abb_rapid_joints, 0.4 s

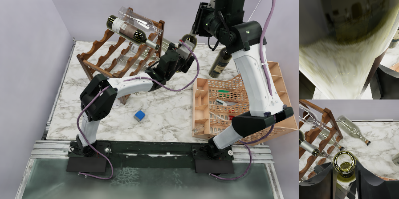R joints 24 92 120 -51 14 14, 403 -164 427, 91 14 -39, 9 -99 -13, 29. L joints -53 116 88 23 -19 5, 420 -143 238, 83 -55 -9, -56 -82 -14, 73. Camera -146 20 843, 47 -1 -88, 2 -100 2
T_ROB_R: MoveAbsJ [23.9,91.8,119.7,-51.4,13.9,13.8], vmax, fine, tool0;
T_ROB_R: g_MoveTo 28.9;
T_ROB_L: MoveAbsJ [-52.7,116.2,87.8,22.8,-19.1,5.5], vmax, fine, tool0;
T_ROB_L: g_MoveTo 73.2;

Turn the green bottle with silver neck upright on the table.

T_ROB_R: MoveAbsJ [23.2,94.8,124.0,-48.5,13.1,4.1], vmax, fine, tool0;
T_ROB_R: g_MoveTo 0.0;
T_ROB_L: MoveAbsJ [-54.5,123.2,93.8,33.2,-25.7,1.3], vmax, fine, tool0;
T_ROB_L: g_MoveTo 87.0;
